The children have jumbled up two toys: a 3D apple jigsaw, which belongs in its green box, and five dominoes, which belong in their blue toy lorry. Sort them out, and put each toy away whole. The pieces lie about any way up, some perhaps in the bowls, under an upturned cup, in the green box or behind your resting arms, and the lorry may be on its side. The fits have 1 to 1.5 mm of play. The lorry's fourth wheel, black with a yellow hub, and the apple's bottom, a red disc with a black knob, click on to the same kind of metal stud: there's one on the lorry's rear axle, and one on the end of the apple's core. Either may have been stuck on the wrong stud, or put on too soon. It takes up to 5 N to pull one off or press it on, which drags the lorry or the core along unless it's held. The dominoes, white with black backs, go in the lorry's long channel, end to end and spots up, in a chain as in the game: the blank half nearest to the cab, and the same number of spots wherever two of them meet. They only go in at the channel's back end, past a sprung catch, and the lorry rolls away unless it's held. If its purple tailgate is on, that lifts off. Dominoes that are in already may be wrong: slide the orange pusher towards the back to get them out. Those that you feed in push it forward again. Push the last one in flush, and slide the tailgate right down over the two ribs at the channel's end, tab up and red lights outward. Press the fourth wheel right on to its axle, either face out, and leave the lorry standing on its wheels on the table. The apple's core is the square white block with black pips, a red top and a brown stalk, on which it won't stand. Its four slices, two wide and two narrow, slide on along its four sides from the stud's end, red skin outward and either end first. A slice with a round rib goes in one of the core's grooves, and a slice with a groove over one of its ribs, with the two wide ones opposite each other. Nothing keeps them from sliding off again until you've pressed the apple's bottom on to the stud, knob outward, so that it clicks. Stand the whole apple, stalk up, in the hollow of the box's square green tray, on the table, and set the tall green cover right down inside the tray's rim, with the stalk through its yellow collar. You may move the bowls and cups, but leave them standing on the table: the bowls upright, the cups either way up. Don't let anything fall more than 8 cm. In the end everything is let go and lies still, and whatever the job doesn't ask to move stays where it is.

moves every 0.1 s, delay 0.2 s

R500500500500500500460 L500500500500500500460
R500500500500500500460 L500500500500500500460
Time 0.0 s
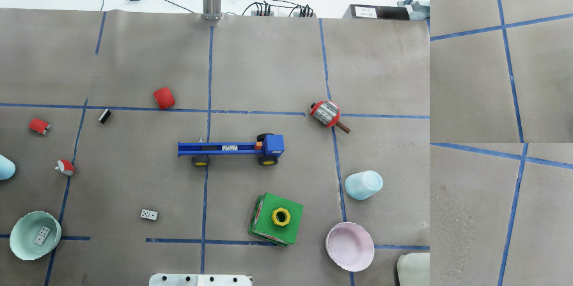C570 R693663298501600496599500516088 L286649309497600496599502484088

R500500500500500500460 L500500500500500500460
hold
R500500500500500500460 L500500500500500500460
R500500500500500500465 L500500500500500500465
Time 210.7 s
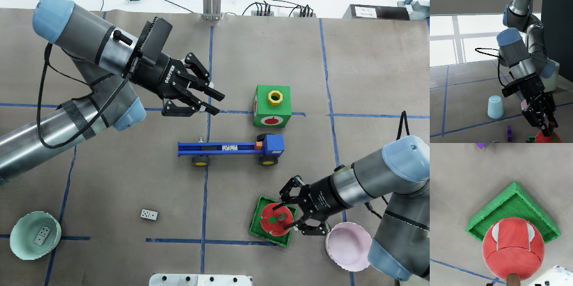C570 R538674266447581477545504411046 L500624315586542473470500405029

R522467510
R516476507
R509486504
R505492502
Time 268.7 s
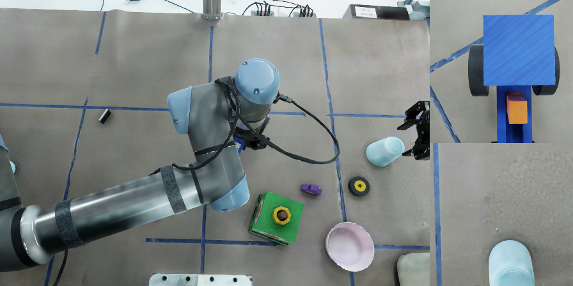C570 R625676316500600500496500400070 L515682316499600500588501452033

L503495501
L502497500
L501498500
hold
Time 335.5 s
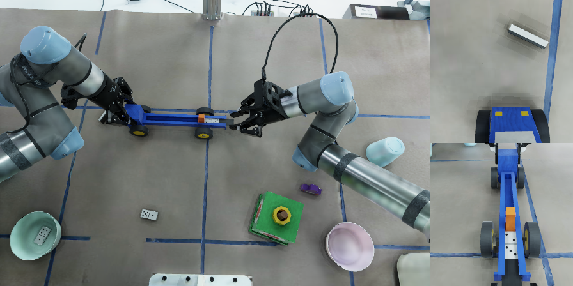C570 R511692337426567503504500600037 L440688339534594497502502600047

R495502498
R496502498
R497501498
R497501498
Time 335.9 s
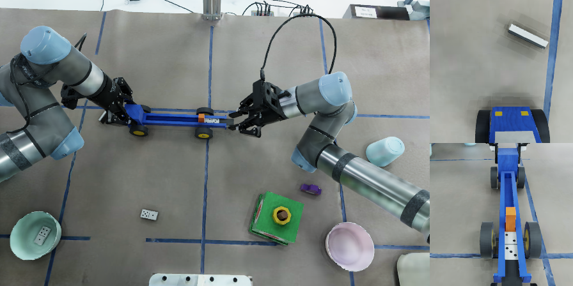C570 R510693337426567503504500600037 L440688339534594497502502600047

R498500499
R498500499
hold
R499500499500501500464
R500500500500501499464
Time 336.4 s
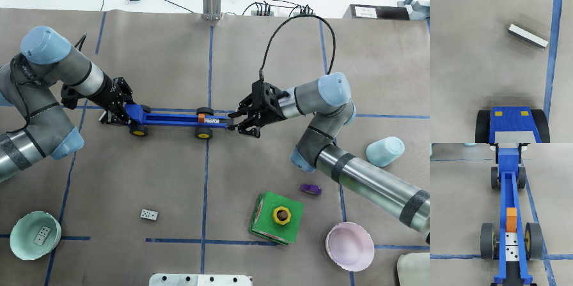C570 R509693337426567502503500600037 L440688339534594497502502600047

R500500500500501499464
hold
R501501500500500500476
R501501500500500500479
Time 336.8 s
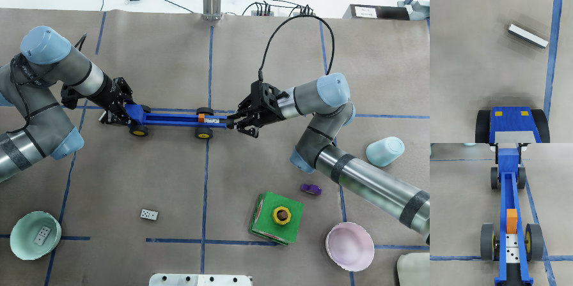C570 R509693337426567503504500600023 L440688339534594497502502600047

R501501500500500500479
R501500500500500500479
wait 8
R503500500
R505500500
R511500500
R517500500
R520500500
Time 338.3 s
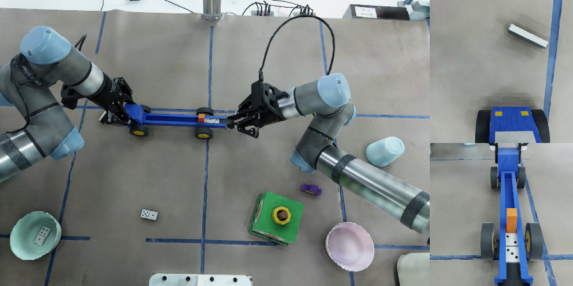C570 R509693337426567503504500600022 L440688339534594497502502600047

R522497500
R522494500
R518488501
R515483501
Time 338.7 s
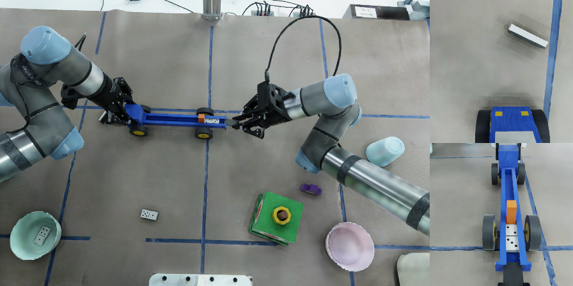C570 R514693337426567503504500600022 L440688339534594498502502600047

R510473502
R506464502
R503464502503498492490
R502467502506495485490
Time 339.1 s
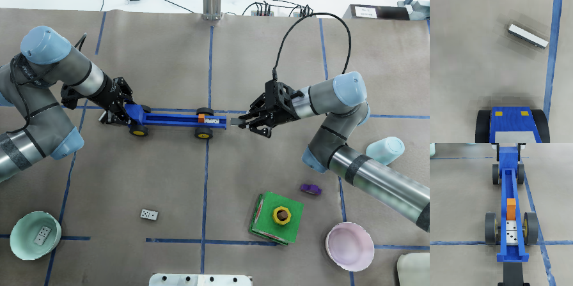C570 R518690336426567503504500600022 L440688339534594498502502600047

R502474501509493478490
R502480501511492474490
R503484501512491471490
R504486501512491470490
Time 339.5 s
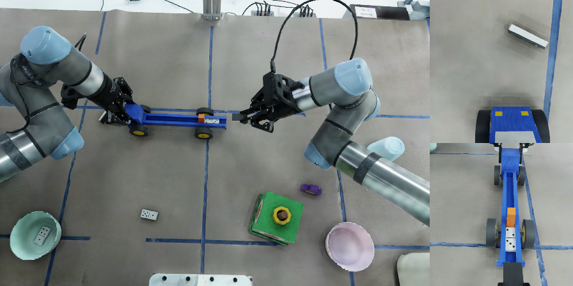C570 R518683337433575503501496600022 L440688339534594498502502600047

R503487499512491470490
R504488498512491469490
R504488499512491469490
R502487499512491469490
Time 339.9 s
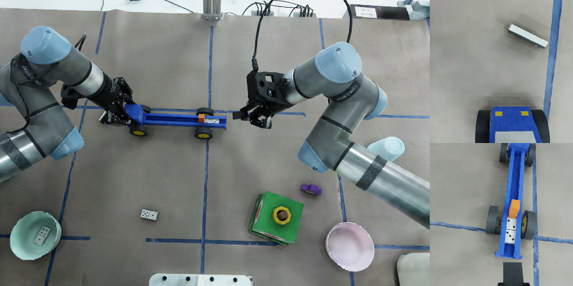C570 R519680337453588507492488599022 L440688339534594498502502600047

R502487499512490469490
R502487499512490470490
R502486500512490470490
R501486500512490470490
